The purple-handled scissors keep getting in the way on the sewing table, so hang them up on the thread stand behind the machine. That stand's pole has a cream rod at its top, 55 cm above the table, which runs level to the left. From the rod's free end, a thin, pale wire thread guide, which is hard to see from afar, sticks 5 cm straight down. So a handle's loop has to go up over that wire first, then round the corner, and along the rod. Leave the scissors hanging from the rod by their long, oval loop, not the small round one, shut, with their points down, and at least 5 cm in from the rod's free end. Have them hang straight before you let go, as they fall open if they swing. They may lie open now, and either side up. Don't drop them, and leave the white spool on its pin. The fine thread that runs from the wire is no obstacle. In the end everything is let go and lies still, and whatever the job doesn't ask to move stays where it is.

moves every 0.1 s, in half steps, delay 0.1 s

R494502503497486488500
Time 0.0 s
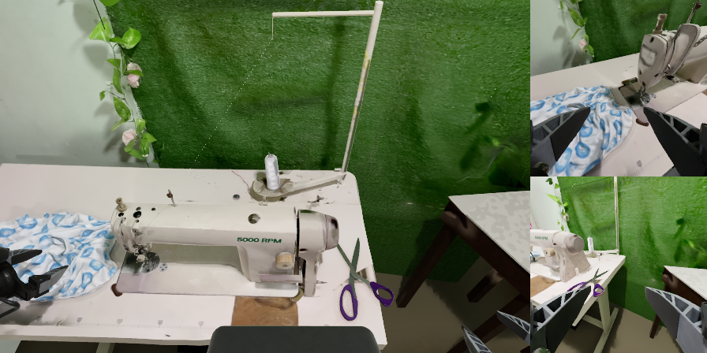C548 R604680311466526590594502535080e570653200 L379678347540558571587501451080e406656245

R485504507496474478500
R479506514493458463500
R475510516492446453500
R474506520492442449500
R474506520490442449500e606448533
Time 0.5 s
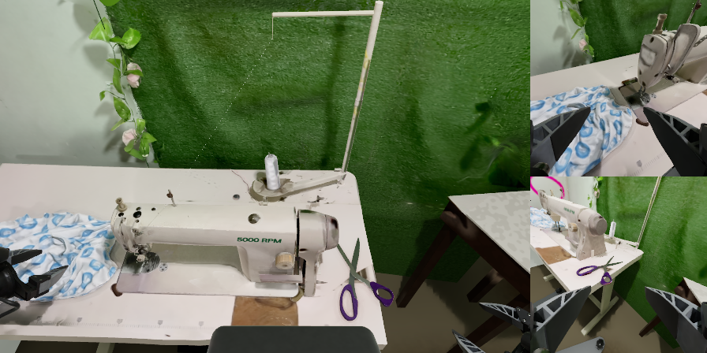C548 R599682314448544574574480564080e584650204 L379678347540558571587501451080e406656245

R474504520490442449500e607436539
R473506516490440449500
R473506516490440449500
R472506520490440449500
R472504522492440449500e584418577
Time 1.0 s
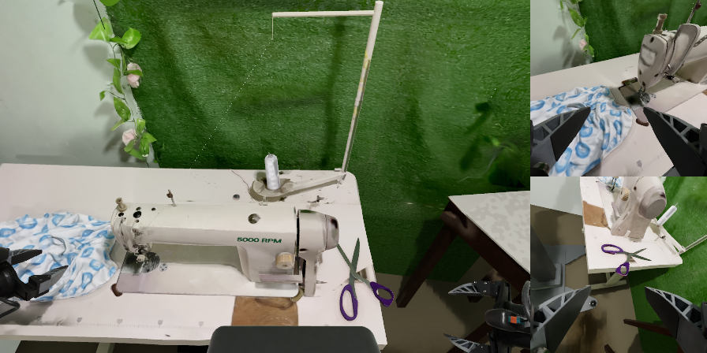C548 R592685317445574540519465592080e607636216 L379678347540558571587501451080e406656245

R474502522492440449500e577406587
R471510516490438451500
R468510519494436453500
R466508525498436458500
R464508527499436460500
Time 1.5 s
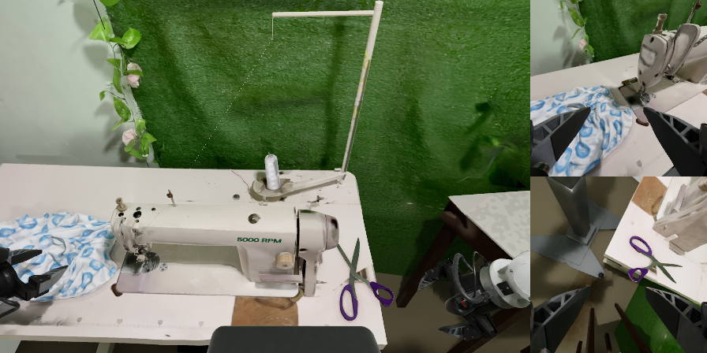C548 R585688322468594511456475586080e622616239 L379678347540558571587501451080e406656245

R463510529499432464500
R459514529499430470500
R461520531501430470500
R457522528500430472500
R449526530500428480500
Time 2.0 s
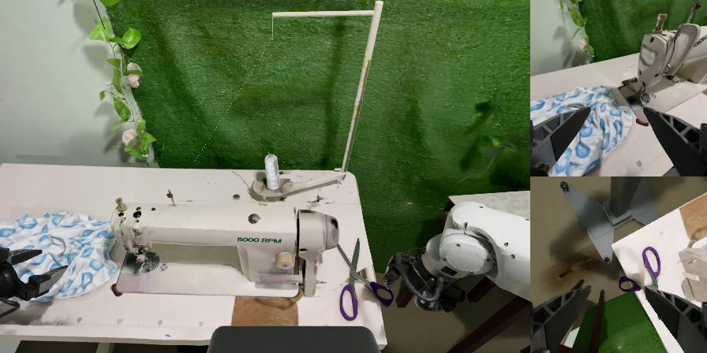C548 R575691330492600502411492544080e620594269 L379678347540558571587501451080e406656245

R445530533499426488500
R447532532499432492500
R449530530498438496500
R460524521498452498500
R471520516498466498500
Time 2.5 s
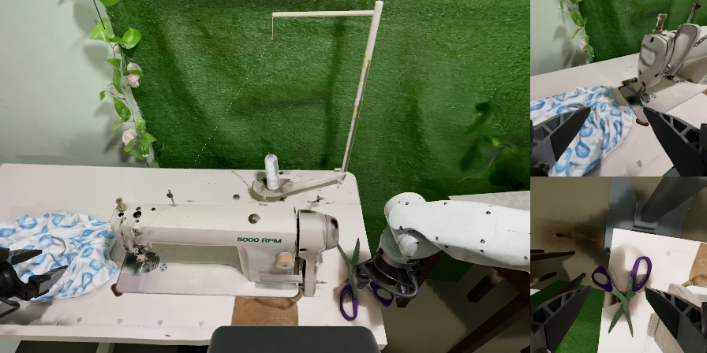C548 R563696339499600501401500489080e610588290 L379678347540558571587501451080e406656245

R483512509498484500500
R494504501
hold
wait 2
R500516500
R500534500
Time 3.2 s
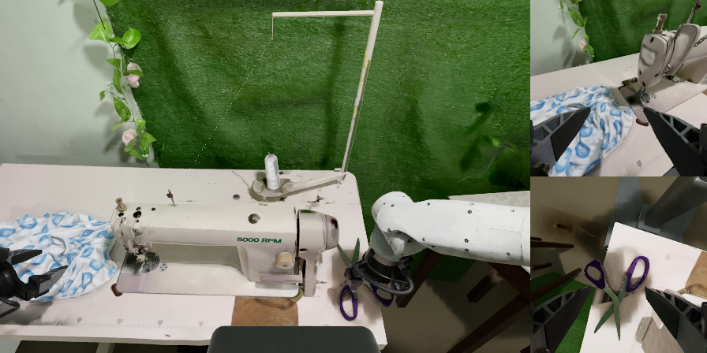C548 R559699341500600500403500475080e606590295 L379678347540558571587501451080e406656245

R502556498
R502570498498498500500e473518534
R501560494e469508533
R500540498
R498528502
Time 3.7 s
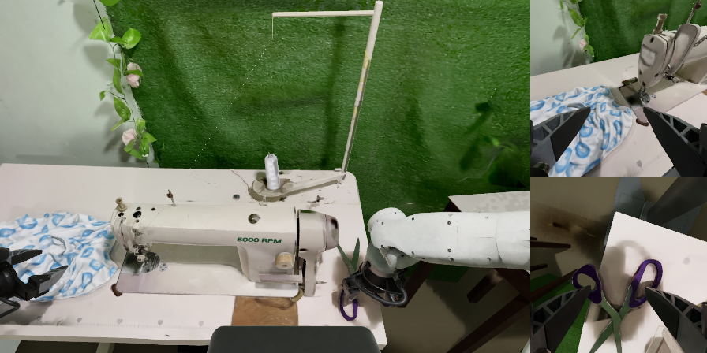C548 R559711341499600500403499475080e602593300 L379678347540558571587501451080e406656245

R500524498
R500518498e479492516
R502516500e474486518
R501504506
R500500504
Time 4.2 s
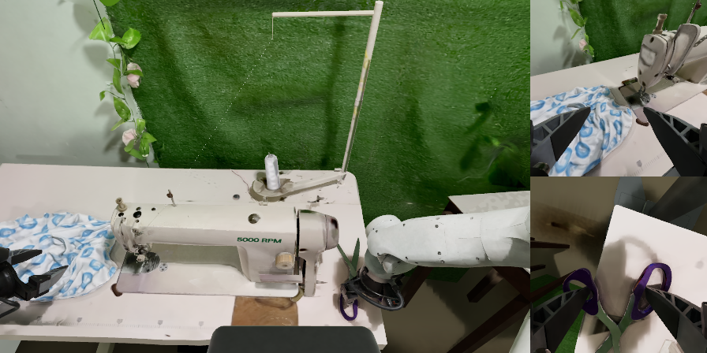C548 R559717341500600499403499474080e598594304 L379678347540558571587501451080e406656245

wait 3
R500498502
R500496502
R500496500500500500460
R500498500500500500460e492490503 Le489488487
R500500498500500500460e492492503 Le489488487
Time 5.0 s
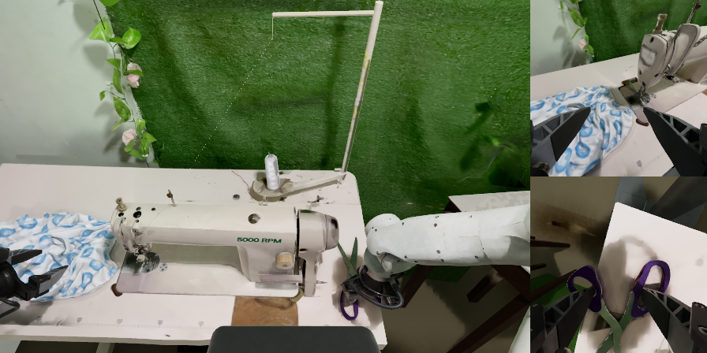C548 R559717341500600500403500474056e598593304 L379678347540557572587501451080e406656244

R498498502500498500460 L500506496
R498500500500498500466
R500500500500500500477
R500500500500500500478
R500500500500500500478
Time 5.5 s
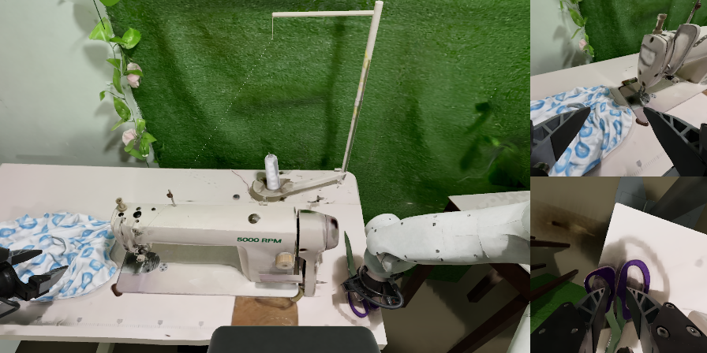C548 R559717341500600500404500474023e597592304 L379678347540558571587500451080e405655243

R500500500
hold
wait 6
R501484492
R499466484
R494430477502510500490 L517484493500500496494
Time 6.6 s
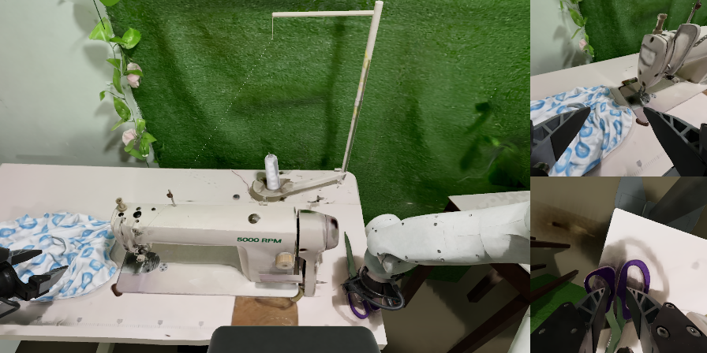C548 R559715339500600499404500473023e598590303 L379678347540558571587500451080e405655242

R486404475502520500490 L535468487501500492494e493484463
R479392484504526500490 L554450479503500486487e498484448
R477392492504532500490 L565446467501500486490
R470392497504538500490 L571438468503498484485
R466390503504544500490 L573432468503500484490
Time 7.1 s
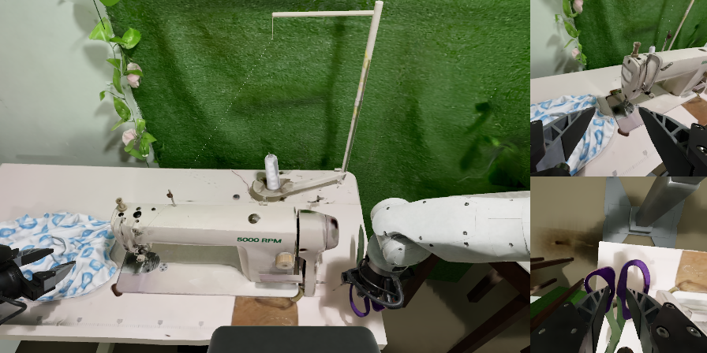C548 R555692332500600498400500498023e601577294 L392667343546552572587492451063e406653234

R463392505504546500490 L574434476503500484485e511494461
R463394507504548498490 L575440486503500484490e509492465
R461394507504548498490e492462473 L575450488501500486485
R461396507504546500490e492466475 L577446493503498484489
R459404512503546506490 L578446501505500484488
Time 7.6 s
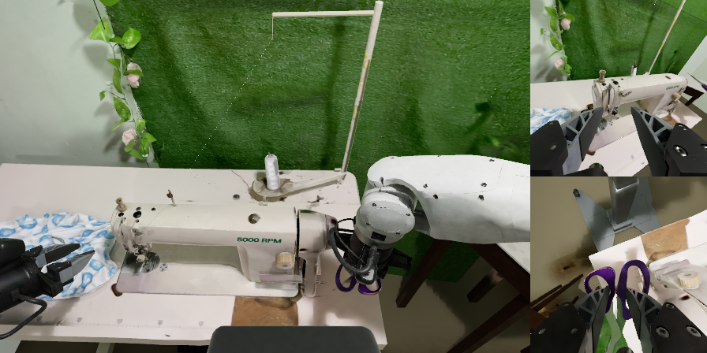C548 R546668332500600499408501539023e599565288 L410653339552544573585481451042e411655228

R460406525503546508490 L578448507505500484493e518516506
R455412536503544514490 L583452513503500484500e506504501
R452416544502544518490 L585458515501500484500
R451424554502542524490 L587462520503502484500
R448430562504540528490 L586470522501502486500
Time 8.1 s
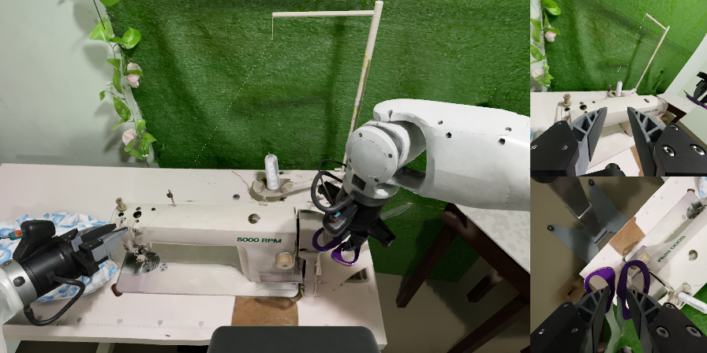C548 R533643338487599501436491577023e596559285 L433638342558530576581468451030e414657229

R448436568503540532490 L588468532501502486500e488502525
R446438572503538534490 L591470536503502486500e494512544
R448438572501538534490 L593470542505502486500
R448440570501538532490 L595468544503502484500
R446440572503538532490e496518524 L595464544504504482500e502516570
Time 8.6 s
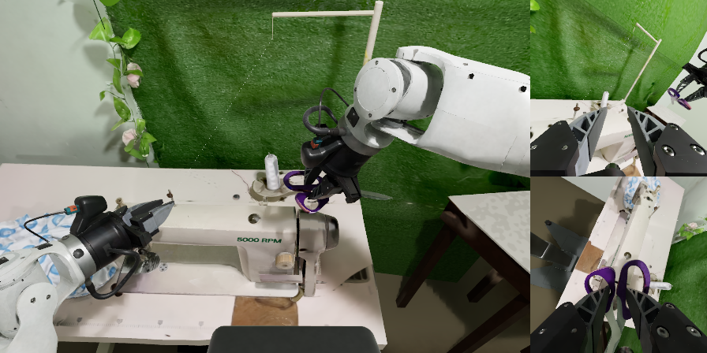C548 R519626356460591513474475593023e595560287 L455631352560522577577459451030e413660238

R446440570503538534490e496520526 L597464544506504482500e486500565
R446442570501538536490 L593474544503502486500
R448442570501538534490 L595472544503502486500
R446442568501538532490 L592468546505502484500e507500581
R446442568501538534490 L594466546506502482500e511496581
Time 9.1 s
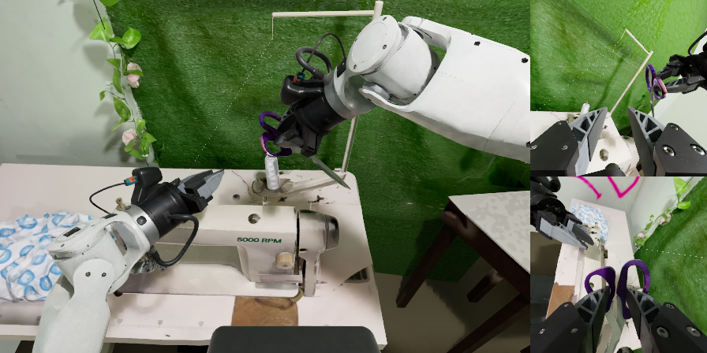C548 R504609374442574533518472594023e592564293 L479623364563509577570449449030e416664256

R450448562501534530490 L585476543501502488500
R455456556500530528490 L579474539503504488500
R464466541500524522490 L558478531503502490500
R473476530501516514490 L544486522501500492500
R487486515499508508490e486492503 L521490512
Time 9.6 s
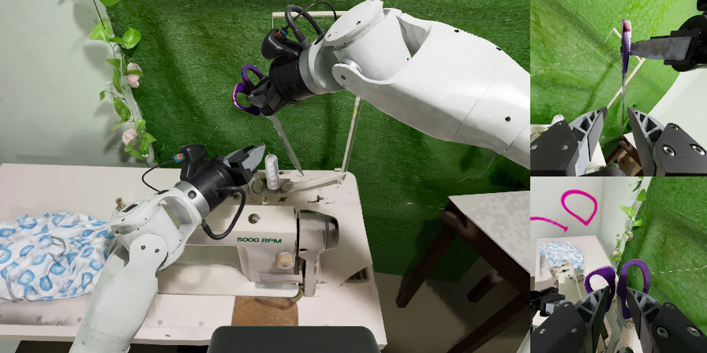C548 R494597388438559551550479584023e588566299 L497617373564501577564443448030e423665272

R495494506e492490497 L508496505
R500494504
R498492502
R500494502
R502496502
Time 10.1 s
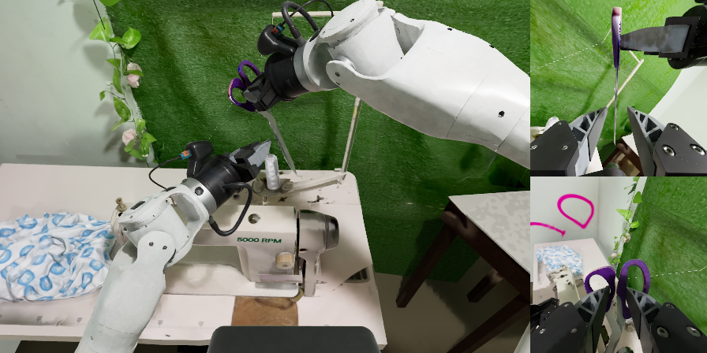C548 R492597389437558552552481583023e586565299 L499616374564500577563443447030e425665274

R500496502
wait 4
L505500506
L513500515
L522498526502500498491
L525496532502500498491
